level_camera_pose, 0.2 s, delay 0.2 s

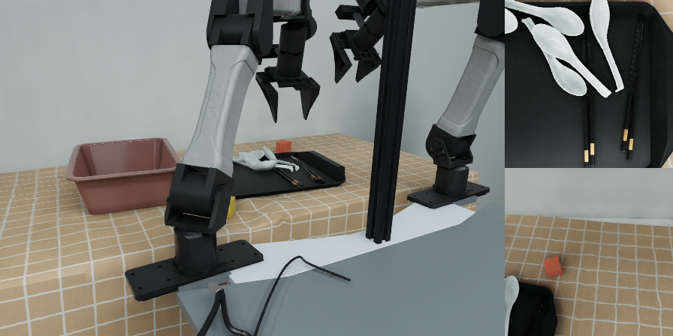R 262 93 1115, -39 67 63, 86 2 51, 74. L 89 163 932, -7 94 33, 95 -4 31, 73. Camera 330, 0 30 95, 100 0 0
R565523529461567563586502551074 L522541483493594533595496531073

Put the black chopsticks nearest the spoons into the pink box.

L521544482489595528595502532073
